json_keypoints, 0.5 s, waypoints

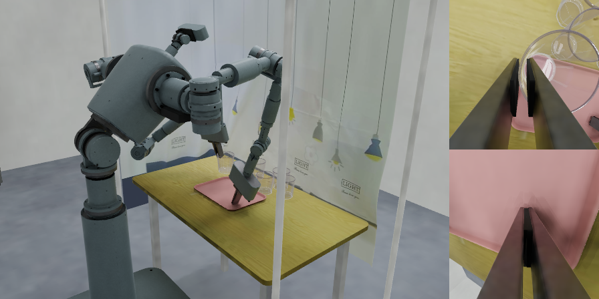R 358 -63 17, 0 43 -90, 0 -90 -43, 0. L 459 196 132, 30 1 -95, 25 -97 7, 8. Camera -658 -1383 865, 55 76 -34, 81 -59 0
{"right": {"points": [358.1, -114.7, 125.0, 357.7, -53.5, 21.3, 357.8, -71.6, 12.6]}, "left": {"points": [423.1, 195.2, 246.7, 462.6, 183.1, 133.2, 455.7, 209.7, 131.3]}}

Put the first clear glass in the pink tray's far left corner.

{"right": {"points": [358.2, -114.9, 124.0, 357.7, -53.7, 20.3, 357.8, -71.8, 11.6]}, "left": {"points": [401.6, 165.6, 194.1, 440.1, 157.5, 80.3, 434.9, 176.8, 78.9]}}
